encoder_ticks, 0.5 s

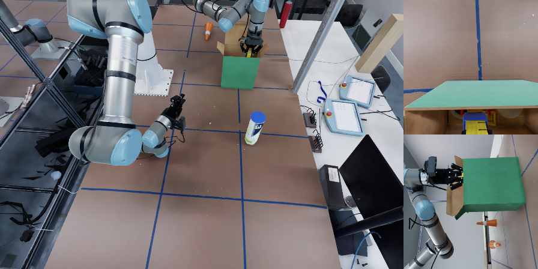R joints 8 -101 88 56 72 95, 265 -352 208, 39 92 0, 0 0 -100, 35. L joints -47 -159 -66 -80 -123 39, 631 16 227, -3 0 -100, -100 4 3, 23. Camera 421 -1128 995, -4 57 -82, 100 7 0
2145,898,3045,2680,2872,3134,35,1510,244,1298,1142,654,2495,23

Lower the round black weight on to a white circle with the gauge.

2145,898,3045,2680,2872,3134,35,1526,270,1250,1158,664,2478,0
